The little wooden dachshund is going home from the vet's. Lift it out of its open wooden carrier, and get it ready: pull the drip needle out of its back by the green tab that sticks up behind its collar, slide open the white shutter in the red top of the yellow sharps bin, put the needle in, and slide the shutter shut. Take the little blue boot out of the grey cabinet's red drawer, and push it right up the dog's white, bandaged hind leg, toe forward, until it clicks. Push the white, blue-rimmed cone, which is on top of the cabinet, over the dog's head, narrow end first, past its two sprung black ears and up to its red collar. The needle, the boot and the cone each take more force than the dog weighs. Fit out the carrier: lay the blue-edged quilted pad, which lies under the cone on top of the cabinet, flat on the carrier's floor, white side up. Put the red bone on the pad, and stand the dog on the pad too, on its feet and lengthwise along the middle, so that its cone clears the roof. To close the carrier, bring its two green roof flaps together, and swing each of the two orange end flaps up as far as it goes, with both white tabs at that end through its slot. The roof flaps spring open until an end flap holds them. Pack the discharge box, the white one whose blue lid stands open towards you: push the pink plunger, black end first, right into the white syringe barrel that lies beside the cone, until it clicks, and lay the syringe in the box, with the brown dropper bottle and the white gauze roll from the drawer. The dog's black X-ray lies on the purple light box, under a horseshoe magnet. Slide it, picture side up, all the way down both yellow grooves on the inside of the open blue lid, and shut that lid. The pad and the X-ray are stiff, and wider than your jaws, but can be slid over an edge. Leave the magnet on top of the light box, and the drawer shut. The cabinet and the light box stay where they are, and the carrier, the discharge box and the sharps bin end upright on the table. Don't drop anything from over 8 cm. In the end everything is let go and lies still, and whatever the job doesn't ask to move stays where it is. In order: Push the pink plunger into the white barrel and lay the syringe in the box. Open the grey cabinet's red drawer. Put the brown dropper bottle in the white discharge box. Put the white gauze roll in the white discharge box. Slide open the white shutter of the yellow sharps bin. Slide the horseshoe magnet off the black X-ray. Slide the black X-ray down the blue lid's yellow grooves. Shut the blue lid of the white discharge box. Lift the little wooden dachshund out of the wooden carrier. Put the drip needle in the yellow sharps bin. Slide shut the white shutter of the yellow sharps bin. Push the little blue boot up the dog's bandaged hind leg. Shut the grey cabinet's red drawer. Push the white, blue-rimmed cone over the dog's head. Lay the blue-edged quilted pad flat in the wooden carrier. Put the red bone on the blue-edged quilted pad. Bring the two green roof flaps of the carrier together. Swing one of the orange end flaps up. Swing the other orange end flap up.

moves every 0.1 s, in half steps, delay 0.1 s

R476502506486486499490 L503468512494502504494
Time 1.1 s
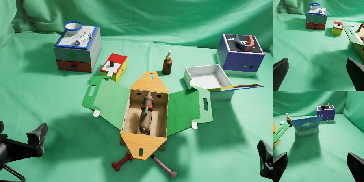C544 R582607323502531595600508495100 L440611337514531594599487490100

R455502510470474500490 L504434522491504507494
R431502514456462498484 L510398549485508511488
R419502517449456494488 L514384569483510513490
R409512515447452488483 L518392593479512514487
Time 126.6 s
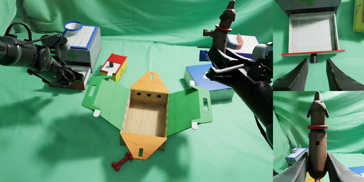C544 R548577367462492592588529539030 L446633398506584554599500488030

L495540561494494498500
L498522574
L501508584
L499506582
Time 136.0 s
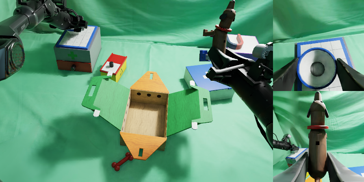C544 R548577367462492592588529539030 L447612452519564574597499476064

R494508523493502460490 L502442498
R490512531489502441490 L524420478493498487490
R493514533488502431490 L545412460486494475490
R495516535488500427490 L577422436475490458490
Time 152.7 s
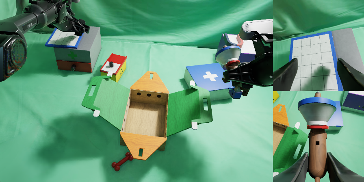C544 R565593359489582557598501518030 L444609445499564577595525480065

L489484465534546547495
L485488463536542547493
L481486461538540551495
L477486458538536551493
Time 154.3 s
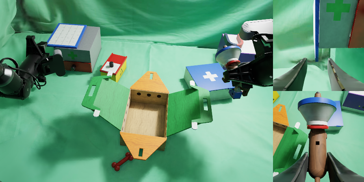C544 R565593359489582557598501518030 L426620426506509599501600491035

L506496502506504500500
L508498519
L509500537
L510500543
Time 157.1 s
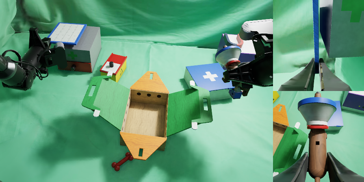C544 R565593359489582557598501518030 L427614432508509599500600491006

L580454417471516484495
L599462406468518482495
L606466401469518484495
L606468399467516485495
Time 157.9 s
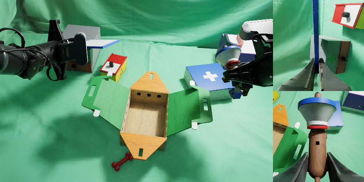C544 R565593359489582557598501518030 L459602402527544586505588453006

L553478441473500492495
L531480467485500493495
L515480489495498492495
L504482500502498494495
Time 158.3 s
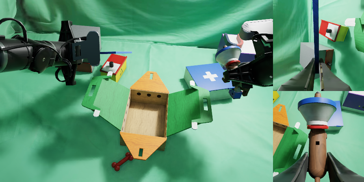C544 R565593359489582557598501518030 L466602394527555579506581442006

L502482504504498494495
L502480506504498494495
L502480506505498494495
L502482504504498496495
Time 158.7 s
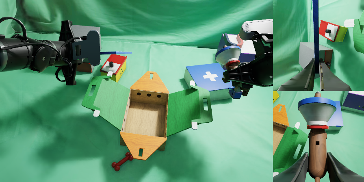C544 R565593359489582557598501518030 L466601394527554579507581442006

L502490502
L502494502
hold
hold
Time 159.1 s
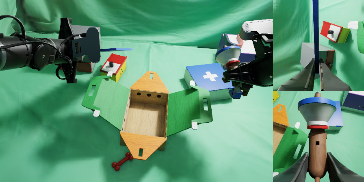C544 R565593359489582557598501518030 L466600394528553580509581443006

hold
hold
L507498493
L515496485500502504495
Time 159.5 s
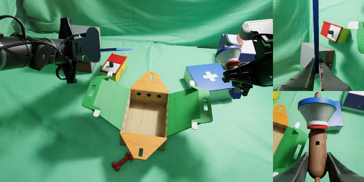C544 R565593359489582557598501518030 L466600394528553580509582443006

L520494476498500504495
L522498470496498506495
L534502449495494512495
L547500432495492516495
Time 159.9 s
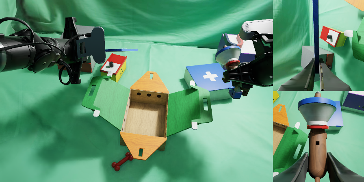C544 R565593359489582557598501518030 L472597389529554579506582442006

L561502413494490521495
L568506400492490523495
L571512392492488525495
L571510392494488525495
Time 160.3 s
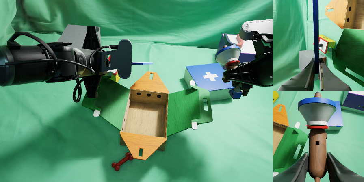C544 R565593359489582557598501518030 L486597373523559578498580440006

L563518407496488524495
L552530422496488522495
L528546452497488518495
L508556475497490512495
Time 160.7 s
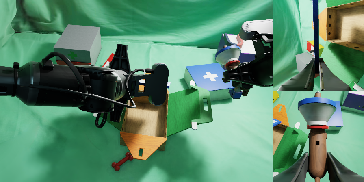C544 R565593359489582557598501518030 L499600358516562576492578438006

L494542495499490510495
L486526501501494510495
L486514503503496510495
L484512503503496510495
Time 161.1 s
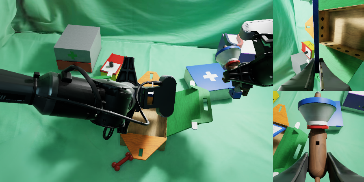C544 R565593359489582557598501518030 L500603357514563576493577437006

L484512503503496510495
L482512503503496510495
L486510503501496508495
L490506503
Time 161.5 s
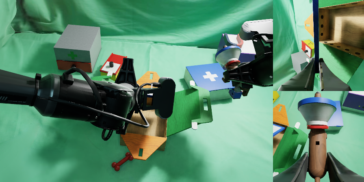C544 R565593359489582557598501518030 L498605357511563577492578437006

L496502502
hold
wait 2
L500514502
L500530502
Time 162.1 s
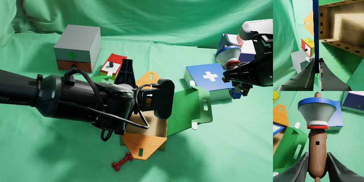C544 R565593359489582557598501518030 L498605357510563577491577437006

L500542502
L504548504
L504552504
L504554502
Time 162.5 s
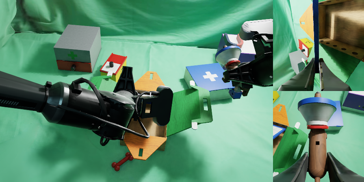C544 R565593359489582557598501518030 L498612357509563577490578438006

L504544506
L505536508
L505530510
L505528510
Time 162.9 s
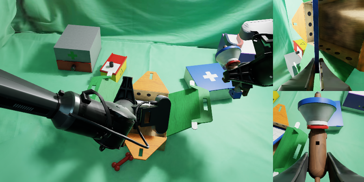C544 R565593359489582557598501518030 L498619358509563577490578438006

L505518508486502497514
L504510506474502500512
L506508502462502501521
L508508495458502499513
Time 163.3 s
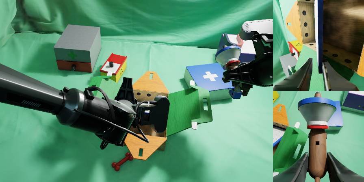C544 R565593359489582557598501518030 L497622360508571570488571430022

L509512491456502500516
L509516489456502500510
L509522489456502500512
L507532487456500502508
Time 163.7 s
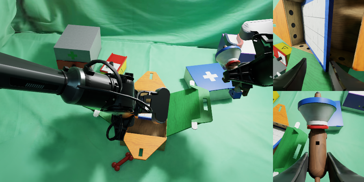C544 R565593359489582557598501518030 L497624359506585552488552416041

L505536488456500502510
L505536488458500501506
L505518488466500501505
L505500488476500500500
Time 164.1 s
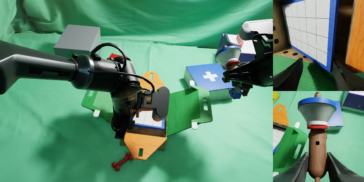C544 R565593359489582557598501518030 L497630358503595532487532406050

L503474488486500497500
L505456486494500496500
L505442484
L505432484
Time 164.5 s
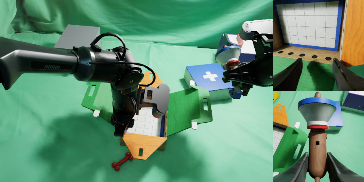C544 R565593359489582557598501518030 L496625356502596527487527405051

L507450485
L507472487
L509488491
L511492493
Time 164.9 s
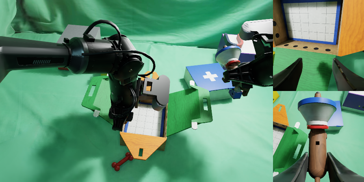C544 R565593359489582557598501518030 L496620355501596527488527404051

L511492493
L511492493
L510492495
L506494498
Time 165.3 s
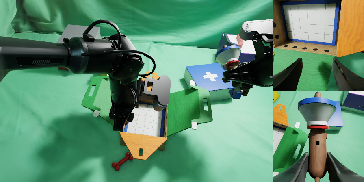C544 R565593359489582557598501518030 L496619354502596526488526404051

L504496500
hold
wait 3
L494504480507482493500
L491510463513464487500
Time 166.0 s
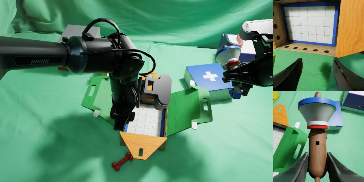C544 R565593359489582557598501518030 L497619353504596526489527404051

L483516441516448473493
L481520435517442464493
L481522433516440455492
L482520431514442451495
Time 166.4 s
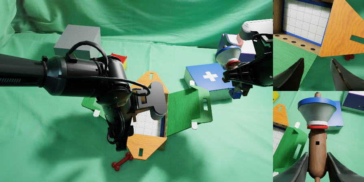C544 R565593359489582557598501518030 L494621342510593536522534409044

L482526431508444447493
L482532429504448446495
L485540439496456454495
L488544447491464463500
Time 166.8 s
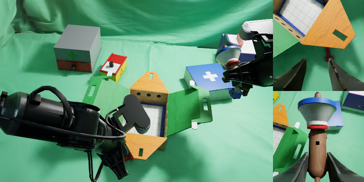C544 R565593359489582557598501518030 L491626330522587544556525422036

L493530468492480477500
L499516486497490488500
L500506498
hold
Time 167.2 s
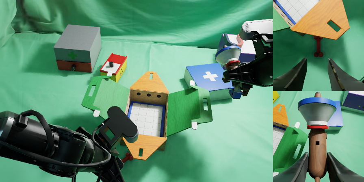C544 R565593359489582557598501518030 L490629326527586544566517427035

L498504500
L498506500
L498504500
hold
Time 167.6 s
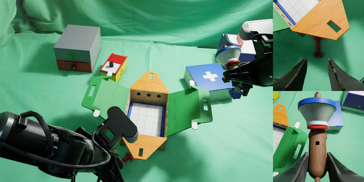C544 R565593359489582557598501518030 L490629326527585544566517427035

hold
hold
L507520509
L516538521
L520550528
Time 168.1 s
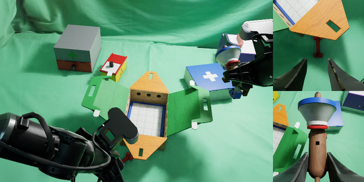C544 R565593359489582557598501518030 L491631327527585544565517426035

L519552533500502500500
L517550531
L514546527
L512538523
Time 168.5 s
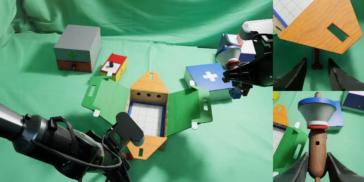C544 R565593359489582557598501518030 L495640331528585544564517425035

L508534521
L503520516
L501510510
L498504506
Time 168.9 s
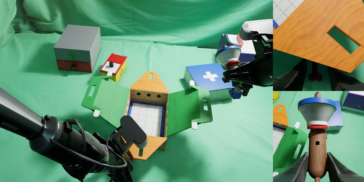C544 R565593359489582557598501518030 L496643333529586543563517424035

L496502506
L496502506
L496502506
L496502504
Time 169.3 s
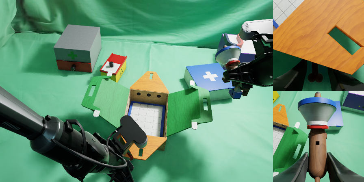C544 R565593359489582557598501518030 L496644333529586543564517425035

L498500504
hold
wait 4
L500500500500498500465
L500500500500498500465
